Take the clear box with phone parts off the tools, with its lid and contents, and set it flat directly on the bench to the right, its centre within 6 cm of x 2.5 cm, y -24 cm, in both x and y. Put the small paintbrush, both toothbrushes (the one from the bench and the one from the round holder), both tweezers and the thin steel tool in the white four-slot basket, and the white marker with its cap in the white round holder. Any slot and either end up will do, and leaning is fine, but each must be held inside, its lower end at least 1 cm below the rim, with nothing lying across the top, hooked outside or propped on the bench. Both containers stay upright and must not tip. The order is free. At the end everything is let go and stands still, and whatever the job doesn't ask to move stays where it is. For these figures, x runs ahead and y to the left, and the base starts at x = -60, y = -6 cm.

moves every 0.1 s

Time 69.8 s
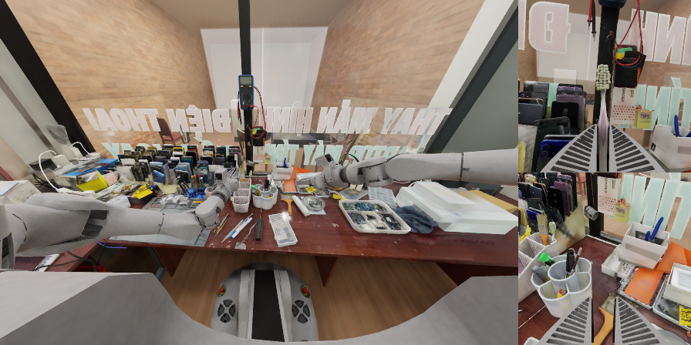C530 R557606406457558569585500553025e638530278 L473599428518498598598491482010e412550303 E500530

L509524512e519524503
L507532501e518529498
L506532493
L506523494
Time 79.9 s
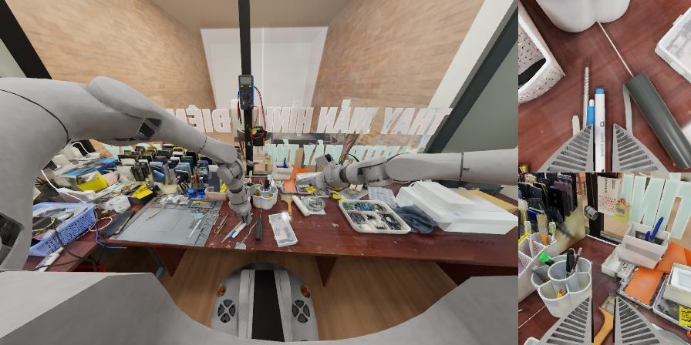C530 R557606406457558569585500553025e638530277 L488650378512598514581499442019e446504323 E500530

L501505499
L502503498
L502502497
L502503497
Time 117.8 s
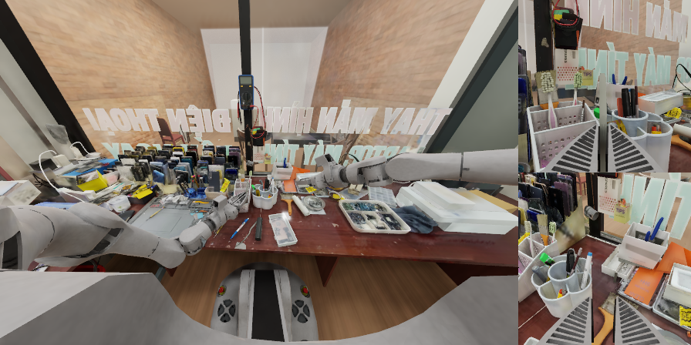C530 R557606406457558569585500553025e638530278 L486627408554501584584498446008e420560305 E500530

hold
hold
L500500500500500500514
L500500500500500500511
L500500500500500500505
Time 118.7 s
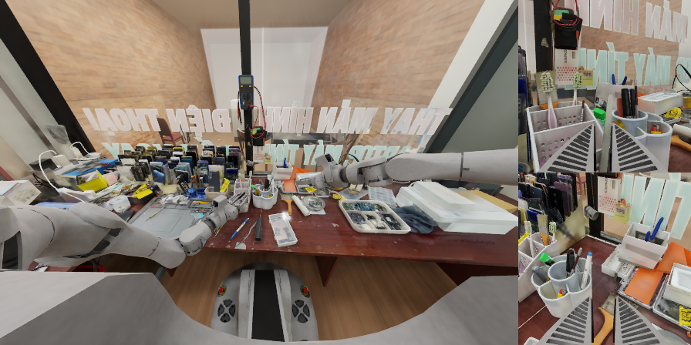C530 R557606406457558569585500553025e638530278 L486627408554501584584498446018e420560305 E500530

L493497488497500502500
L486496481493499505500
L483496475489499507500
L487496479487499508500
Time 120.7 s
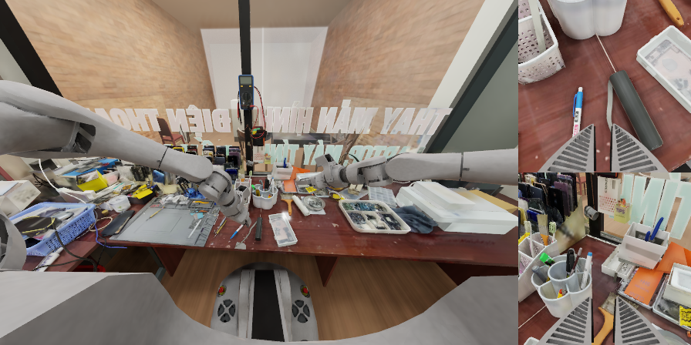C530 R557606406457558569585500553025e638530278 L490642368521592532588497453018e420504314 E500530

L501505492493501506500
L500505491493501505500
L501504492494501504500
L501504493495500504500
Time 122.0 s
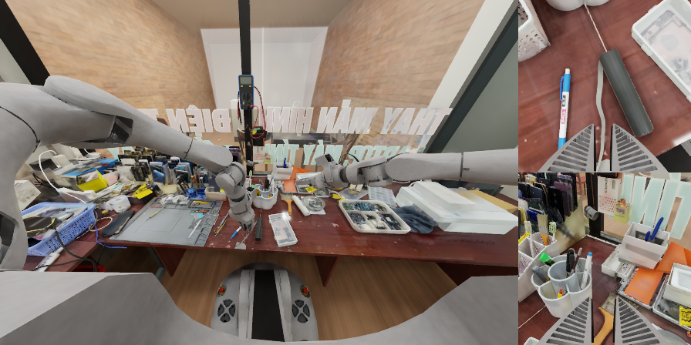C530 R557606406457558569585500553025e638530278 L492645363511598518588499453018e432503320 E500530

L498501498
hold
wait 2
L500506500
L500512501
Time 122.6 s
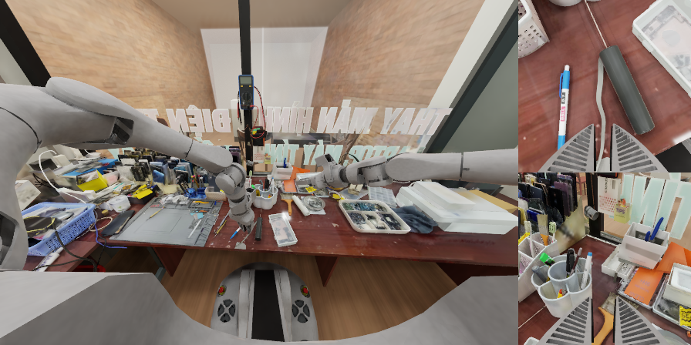C530 R557606406457558569585500553025e638530278 L491647362511598517588499453018e433503320 E500530

L501513503
L503512504
L503509504
L503507504
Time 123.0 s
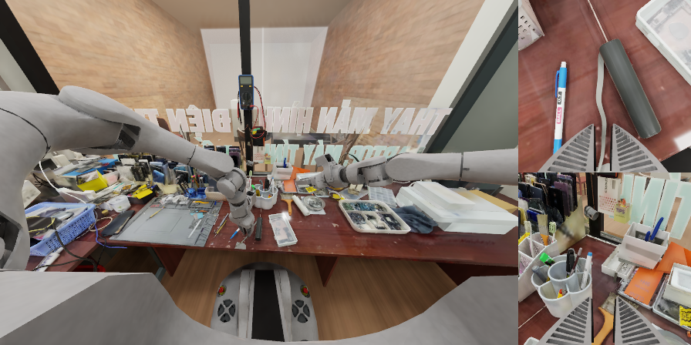C530 R557606406457558569585500553025e638530278 L491651363510598517588499453018e434506321 E500530

L503504504
L502503504
L502502504
L502502504
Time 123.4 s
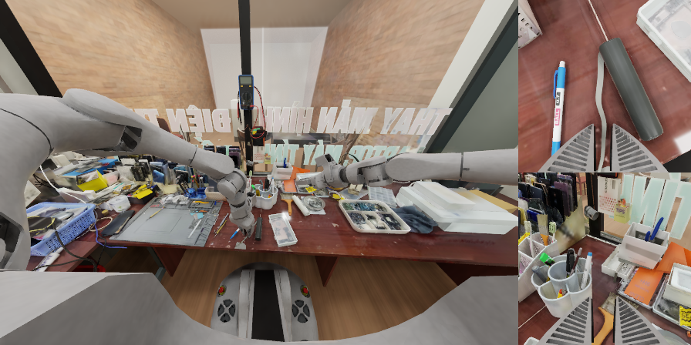C530 R557606406457558569585500553025e638530278 L492653363510598517588499453018e435507321 E500530

L502502504
L502502504
L502501503
L502501504
L502502504
L502502504
L502502504
L502502504
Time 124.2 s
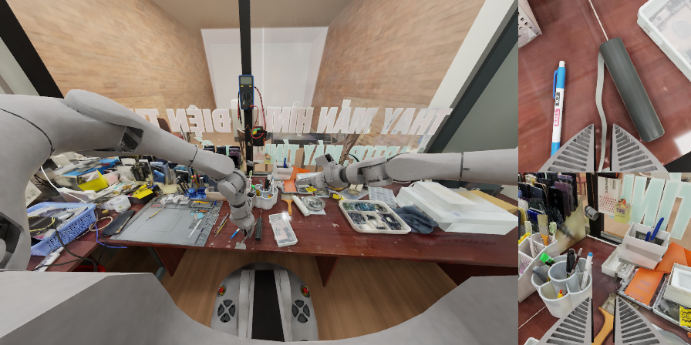C530 R557606406457558569585500553025e638530278 L492653363510598517588499453018e435508321 E500530

L502502504500500500495
L502502504500500500495
L502502503500500500495
L501499501501500500495
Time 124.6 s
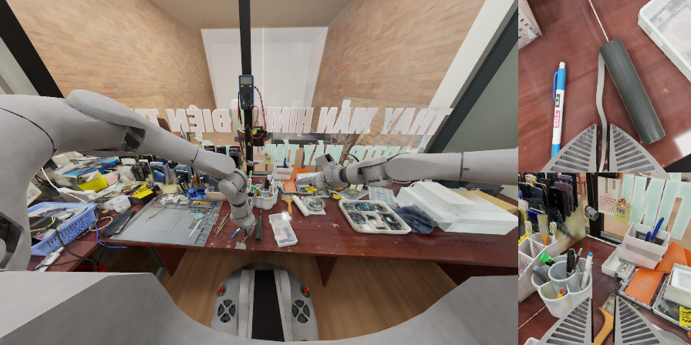C530 R557606406457558569585500553025e638530278 L492653363510598516588499453010e436508322 E500530

L501499501501500500495
L501499502500500500495
L501499503500500500495
L501499502500500499495
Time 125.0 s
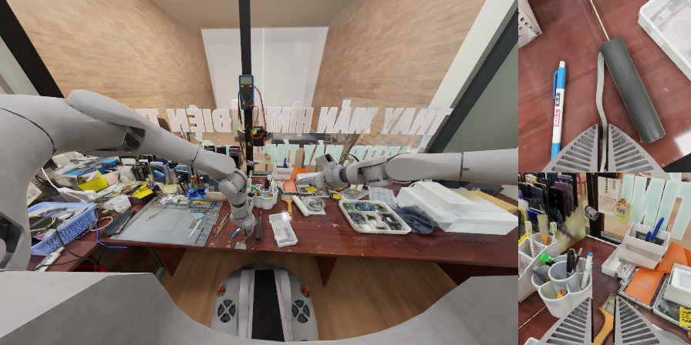C530 R557606406457558569585500553025e638530278 L492653363510598516588499453008e435507321 E500530

L500497501501500499508
L498495500
L495487499
L493479499
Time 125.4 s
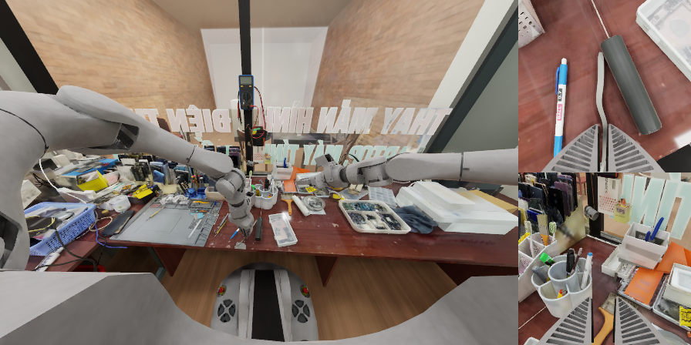C530 R557606406457558569585500553025e638530278 L491651362510598517588499453008e433506321 E500530

L495479499
L496482499
L498490500
L499496502
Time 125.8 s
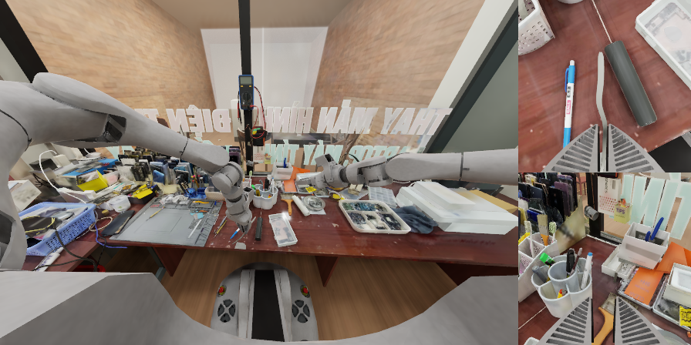C530 R557606406457558569585500553025e638530278 L489645361511598517588499453008e430502318 E500530

hold
hold
L499497503501500499500
L498496505503500498500
L497493508506500495500
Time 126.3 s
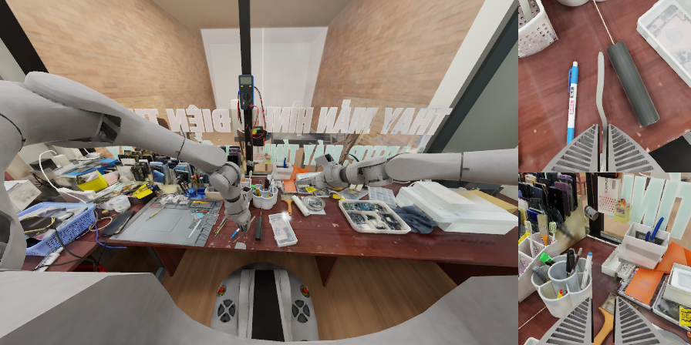C530 R557606406457558569585500553025e638530278 L488644362512597520588499452008e427501317 E500530

L497490512509499493500
L496487514510498492500
L497487514510498491500
L496486514511498490500
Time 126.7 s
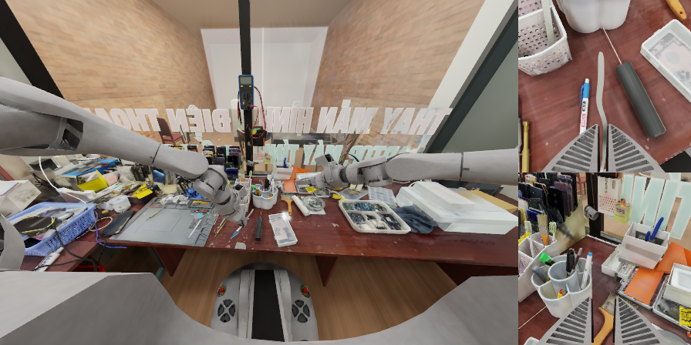C530 R557606406457558569585500553025e638530278 L486640367522592534588496453008e415503310 E500530

L495486514511498490500
L496486514510498491500
L496486514510498491500
L496486514511498491500
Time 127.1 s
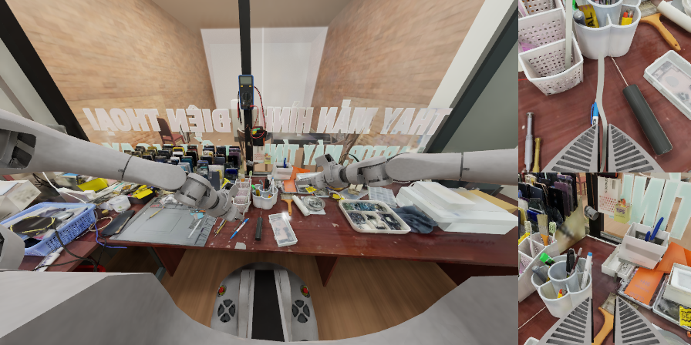C530 R557606406457558569585500553025e638530278 L483635372531582547588494453008e403507300 E500530

L495486514511498491500
L495487512510499491500
L494487512510498491500
L494488513510498491500
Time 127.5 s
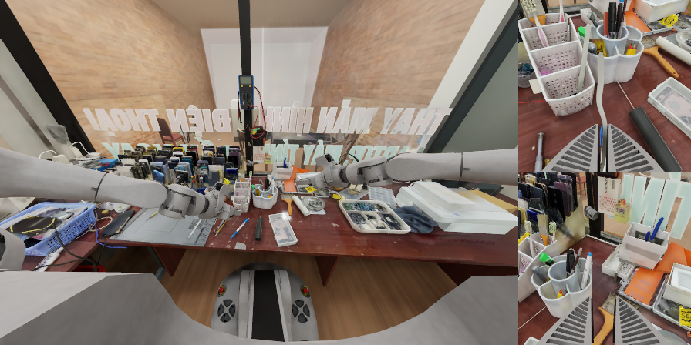C530 R557606406457558569585500553025e638530278 L481629377540570560588491453008e395512291 E500530

L495488512510499491500
L493490513510498491500
L492491513510498491500e496510494
L492492512510498491500e500510500
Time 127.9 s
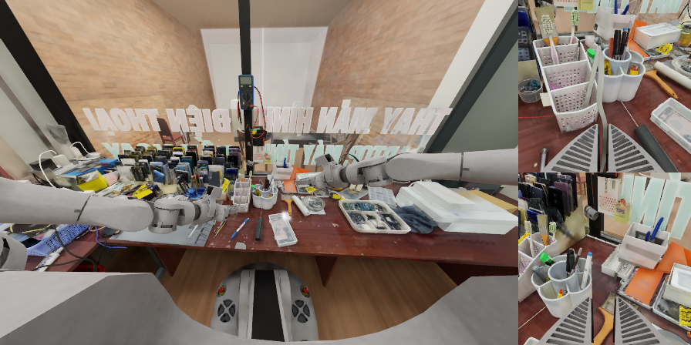C530 R557606406457558569585500553025e638530278 L478626381546555569587487453008e392518287 E500530

L494484518512499491500
L495489514511499492500
L493494511510499492500
L495493510511500492500
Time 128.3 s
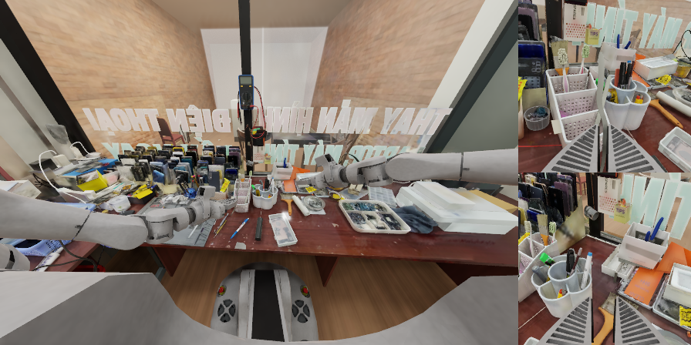C530 R557606406457558569585500553025e638530278 L475621388550537578586484452008e393524288 E500530

L495494510511500492500e512519518
L496495509510500492500e514521520
L497491511510500492500
L496493510510499491500
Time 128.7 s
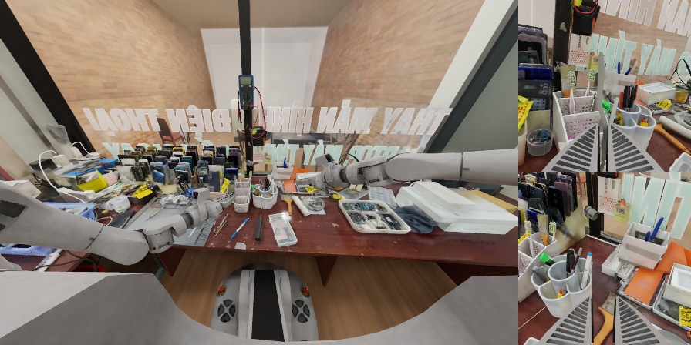C530 R557606406457558569585500553025e638530278 L472617393553519583585482450008e398533294 E500530

L495495509510499492500
L497497507510500492500
L497496507510500492500
L500497511509500493500
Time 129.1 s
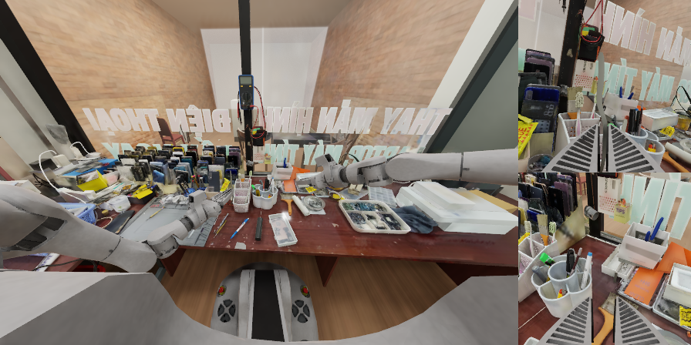C530 R557606406457558569585500553025e638530278 L470613398552502585584481449008e404544298 E500530

L503497517507500494500
L509504521504501497500e515525503
L512511522e515523503
L507529509
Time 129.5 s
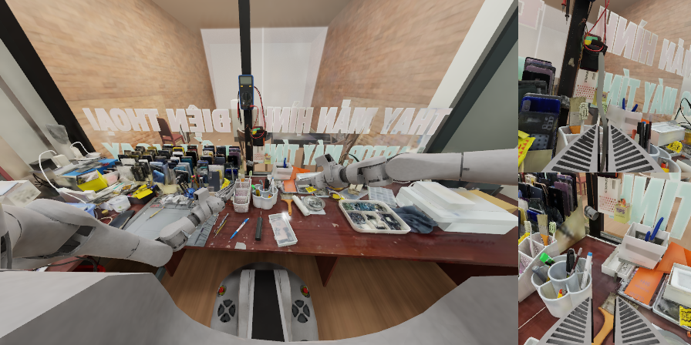C530 R557606406457558569585500553025e638530278 L471613407552493585583480448008e410553300 E500530

L506528501
L505524498
L504514498
L504511497e506516493
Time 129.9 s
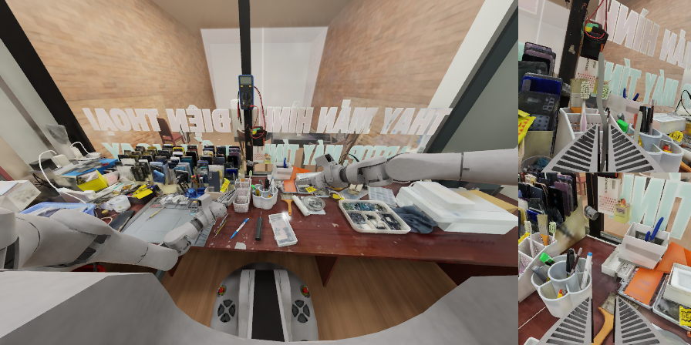C530 R557606406457558569585500553025e638530278 L472622408552494585583480448008e416561300 E500530

L502509498e504516492
L502518494
L503513495
L502508498
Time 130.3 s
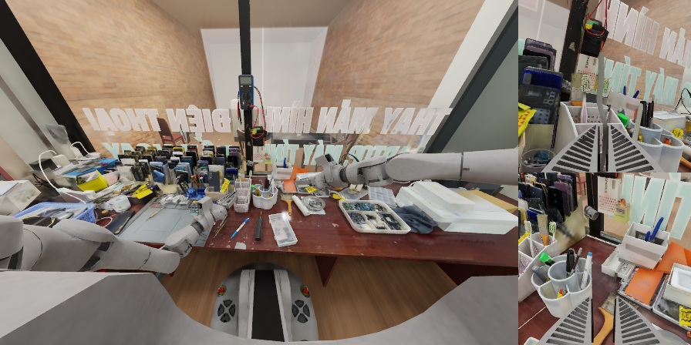C530 R557606406457558569585500553025e638530278 L472626407552494585583480448008e417565298 E500530

L502506498
L502504499
L502504499e503509494
L501504499e503510494
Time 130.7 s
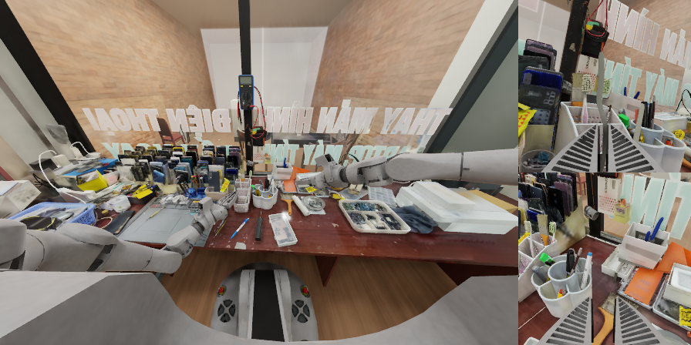C530 R557606406457558569585500553025e638530278 L472627408552493585583480448008e418566298 E500530

L501510495
L502504498
L502501500
hold
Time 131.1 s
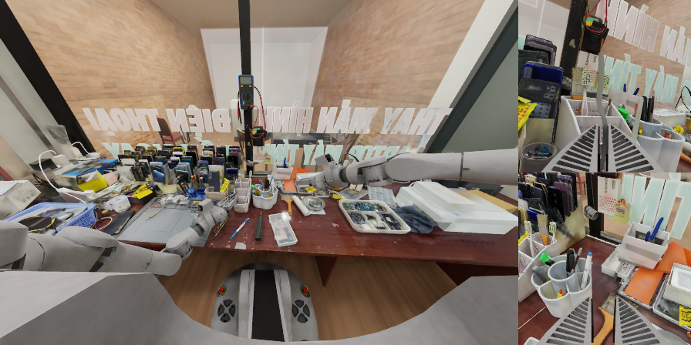C530 R557606406457558569585500553025e638530278 L473629407552494585583480447008e418568297 E500530

hold
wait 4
L500500500501500499514
L500500500501500499510
L501500498500500500505
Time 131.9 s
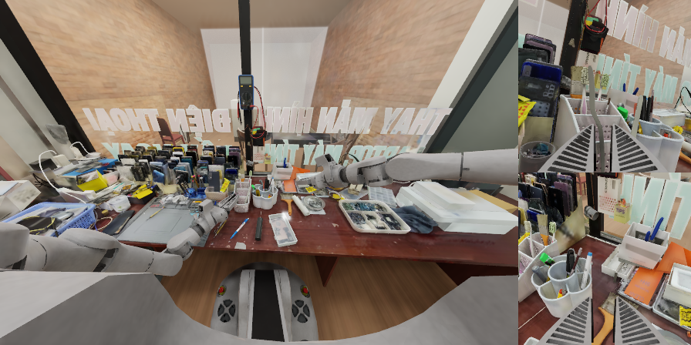C530 R557606406457558569585500553025e638530278 L473629407553494585582479447018e419569297 E500530

L500498500
L499496501
L499498501
L496498495499500502500
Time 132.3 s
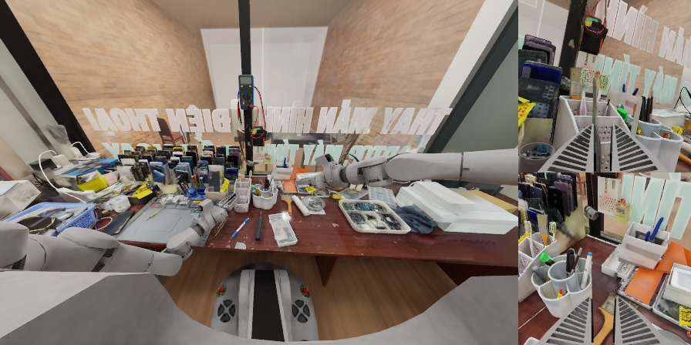C530 R557606406457558569585500553025e638530278 L473629406553494585582480447018e417567297 E500530

L492497489498499503500
L488492480496498507500
L488490471494498510500
L488487485497498506500
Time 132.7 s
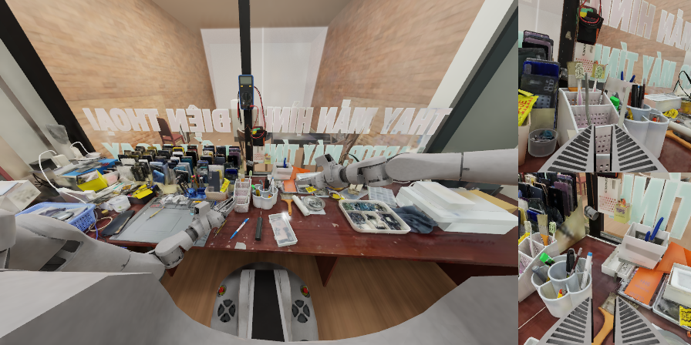C530 R557606406457558569585500553025e638530278 L470627397552504585585485449018e406556294 E500530

L498489487496497507500
L510496477493498511500
L507491484495498509500e478471486
L505492490496498507532
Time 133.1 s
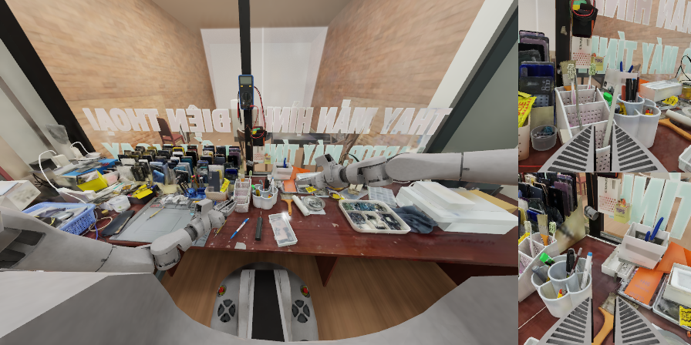C530 R557606406457558569585500553025e638530278 L474625389548516586588492453026e398545290 E500530

L506499486495498507532
L507498488496499506517
L506497491497499505500
L505498493498499504500
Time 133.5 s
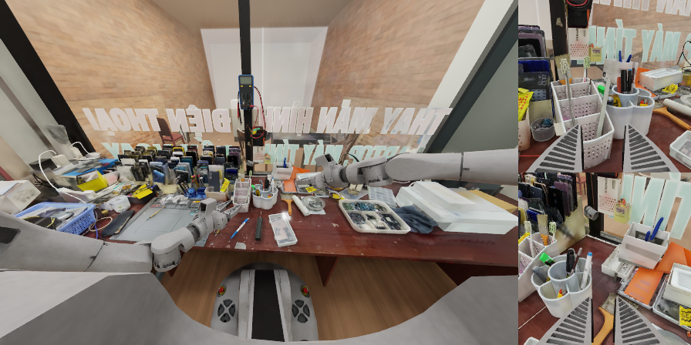C530 R557606406457558569585500553025e638530278 L476624385545524586589496455049e395540287 E500530

L504499494498500503500
L503500494498500503500
L503500494499500503500e500492503
L504500494499500503500e501492505
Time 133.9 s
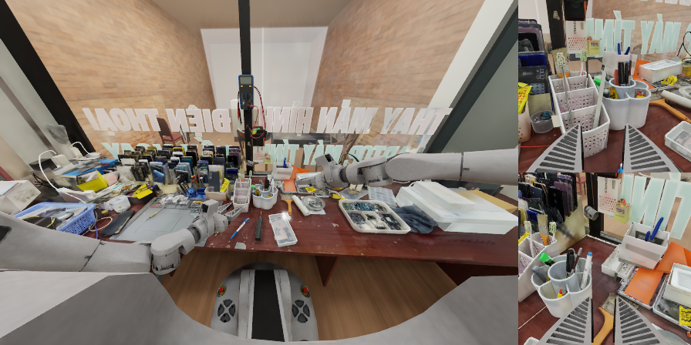C530 R557606406457558569585500553025e638530278 L477625382544529585589498455049e394538287 E500530

L506493499500500503500
L505496498
L501499498
hold
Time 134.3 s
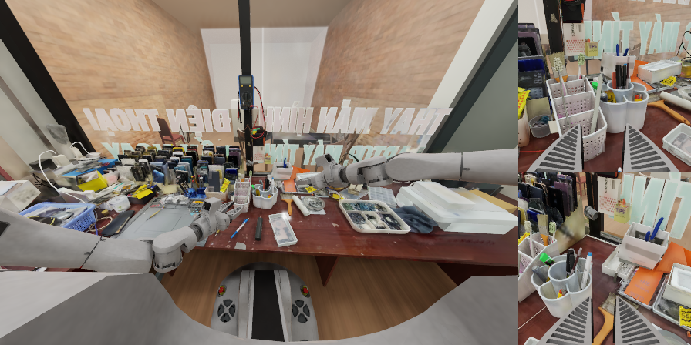C530 R557606406457558569585500553025e638530278 L479623382543529585589499455049e394536287 E500530

hold
L501502499
L501502499
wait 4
L498502498497500501495
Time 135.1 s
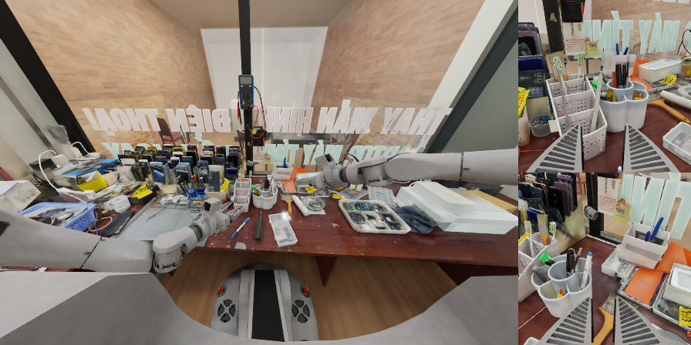C530 R557606406457558569585500553025e638530278 L479624381543531585589500455048e394535287 E500530

L496504496495499502495
L489506495490499504495
L485509492486499506495
L483506493485498507495
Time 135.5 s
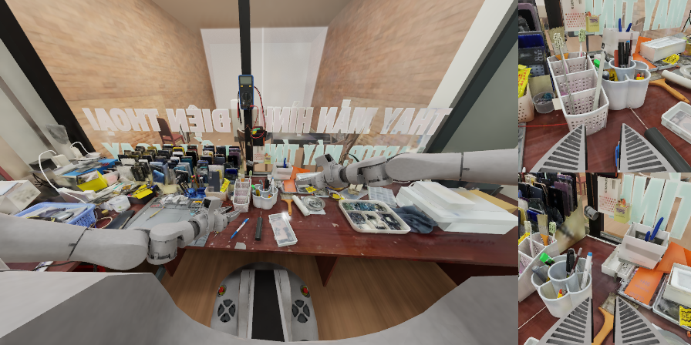C530 R557606406457558569585500553025e638530278 L475628377539548579590498456039e390528282 E500530

L483507492484498508495e494472491
L484507492484499508495e498472497
L486498500486499507495
L486503495485499507495
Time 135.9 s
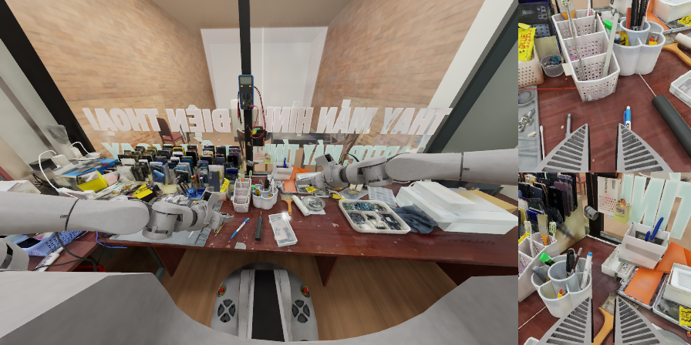C530 R557606406457558569585500553026e638530278 L468634372531570564591497459031e390518281 E500530

L486506493485500508495
L484508493484499508495
L484509493484499508495
L484509493485500508495e521472531
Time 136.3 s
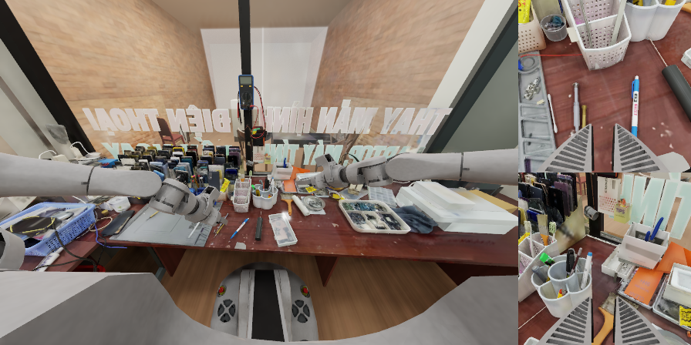C530 R557606406457558569585500553026e638530278 L463638368523585548592496461023e393511287 E500530

L484510492484500508495e526473533
L486503499486500508495
L488507495487500507500
L491507495490500505500
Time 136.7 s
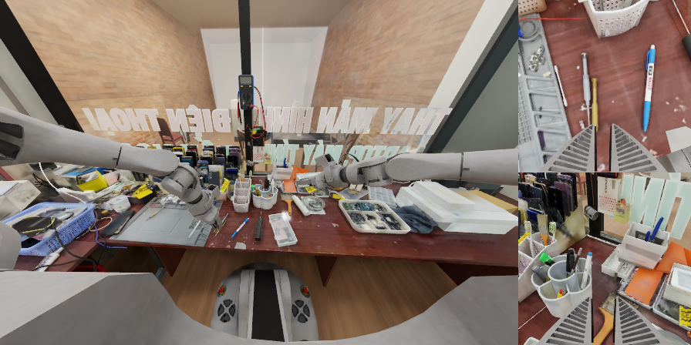C530 R557606406457558569585500553026e638530278 L457642364513595528593498463016e403502299 E500530

L493505496492499504500
L494505495492499503500
L494505497493500503500
L496505497494500502500
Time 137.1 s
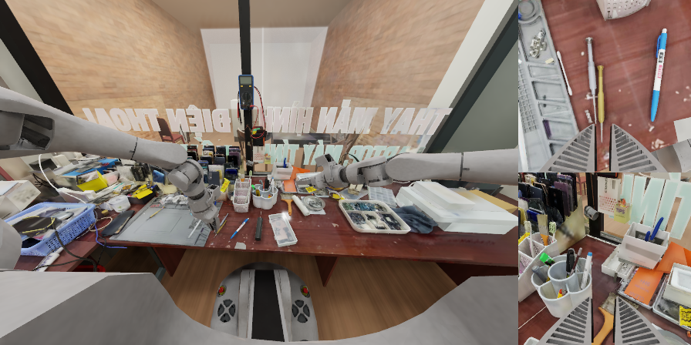C530 R557606406457558569585500553026e638530278 L454644362508598516593499464016e410501305 E500530

L498504496495499502500
L499503497497499501500
L498503499497500501500
L497503497495500501500
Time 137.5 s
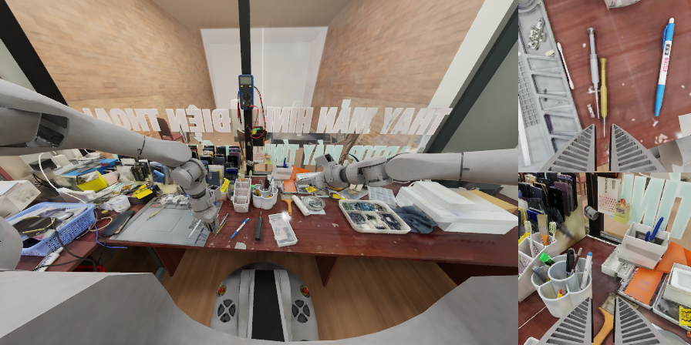C530 R557606406457558569585500553026e638530278 L452645361505599511593499464016e413500308 E500530

L499502497496499501500
hold
hold
hold
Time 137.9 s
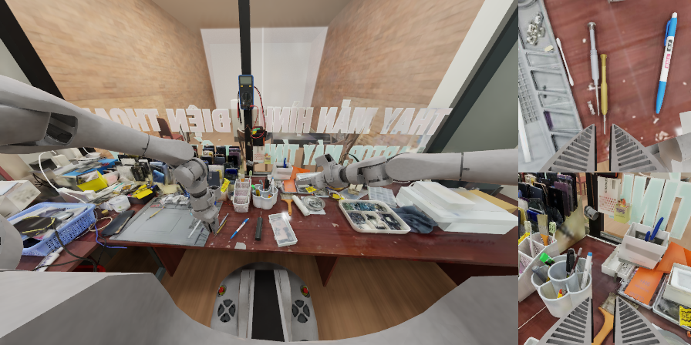C530 R557606406457558569585500553026e638530278 L452646360504600509594499465016e415500309 E500530

hold
L502507499
L502512498500499500500
L501514501
L500514503
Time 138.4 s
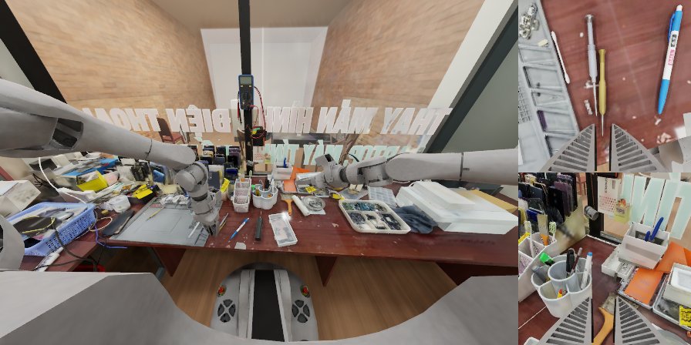C530 R557606406457558569585500553026e638530278 L452650359504600508594499465016e415503311 E500530

L501511502
L501507502
L501505503
L501504503
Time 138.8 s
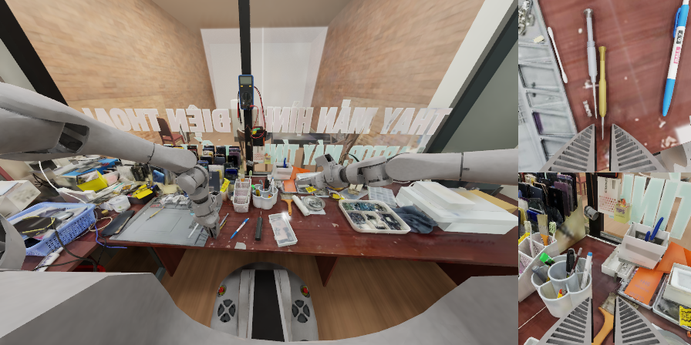C530 R557606406457558569585500553026e638530278 L452652359504600508594499466016e416505312 E500530

L501503503
L501502503
L501502503
L501502503
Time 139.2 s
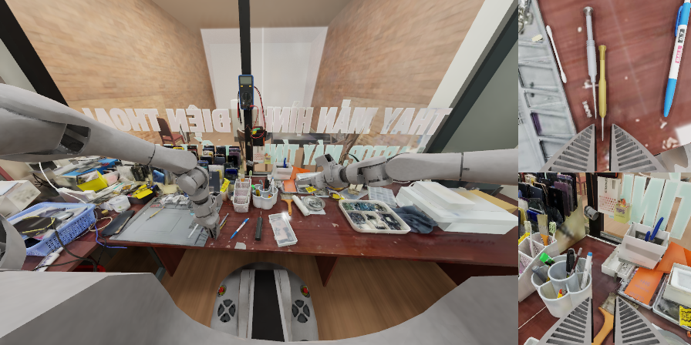C530 R557606406457558569585500553026e638530278 L452653359504600508594499466016e416505312 E500530

L501501503
L501501503
L501501503
L501501503
L501501503501499499495
L501501503501499499495
L501501503501500500495
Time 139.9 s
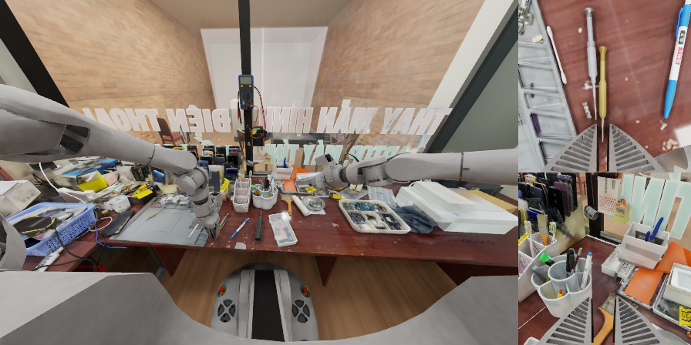C530 R557606406457558569585500553026e638530278 L452654359504600508594499466009e416505312 E500530

L501501502500500500495
L501501502500500500495
L499501502
hold
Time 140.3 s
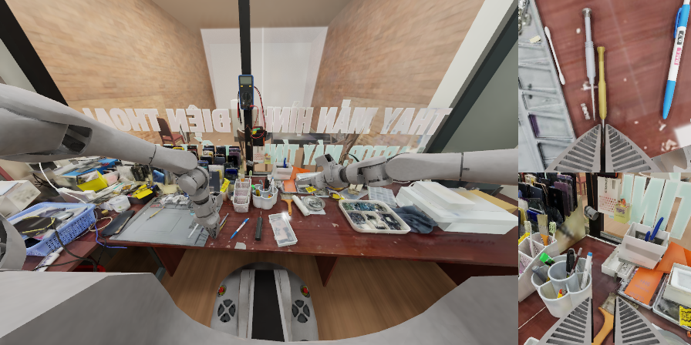C530 R557606406457558569585500553026e638530278 L453654360505600508594498466002e417505312 E500530

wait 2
L501500501
L502499501
L505499499501498500500
L509499498501496500500
L509500498500495499500
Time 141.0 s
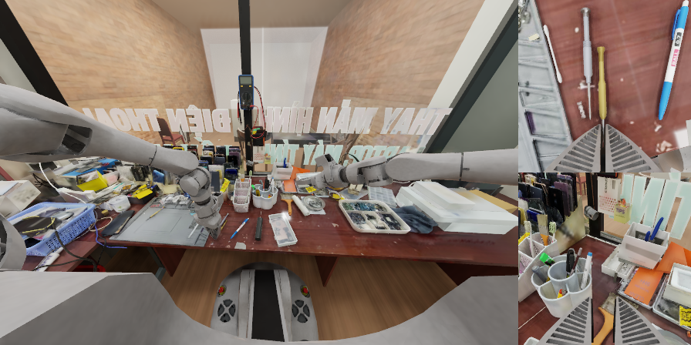C530 R557606406457558569585500553026e638530278 L454654359504600508595499469002e417505312 E500530

L509500498500495499500
L508500498500495500500
L507500499500496500500
L504500500
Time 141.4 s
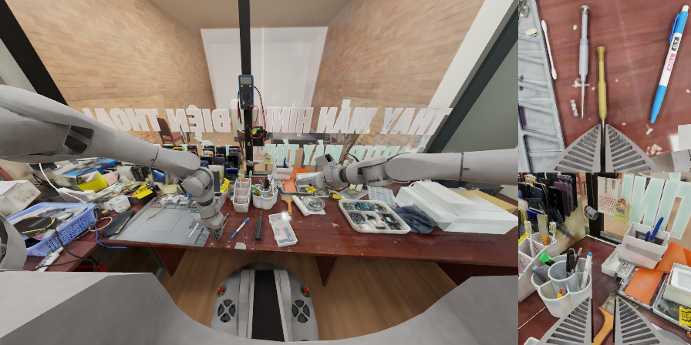C530 R557606406457558569585500553026e638530278 L456654358503600508597499475002e417506312 E500530

L503500500
L502500500501500500513
L502500500501500500513
L501500501500500500509
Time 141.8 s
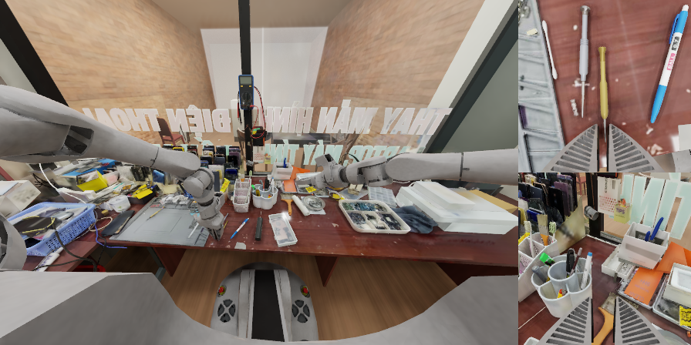C530 R557606406457558569585500553026e638530278 L456654358503600509597500475010e417506312 E500530

L503500501500500499505
L503500500
L503501500
L503497500
L503493499
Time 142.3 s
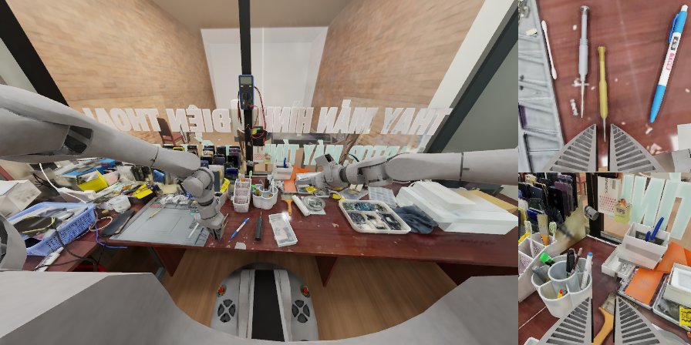C530 R557606406457558569585500553026e638530278 L457653358503600509597499475013e416505312 E500530

L502481499500500499528
L499472497500500500527
L498462497500500500514
L498457496
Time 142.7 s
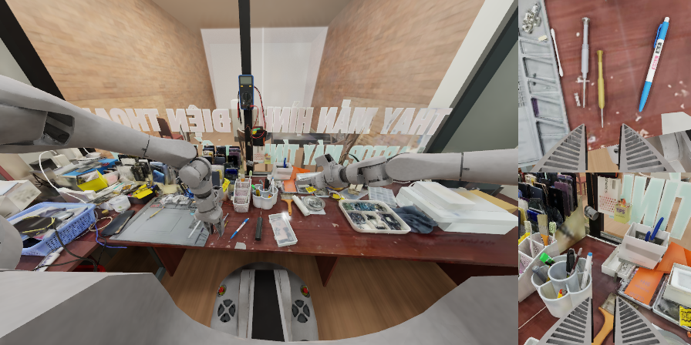C530 R557606406457558569585500553026e638530278 L457643356504600508597499475039e414500309 E500530

L498464499
L499474499
L499487499
L499495500
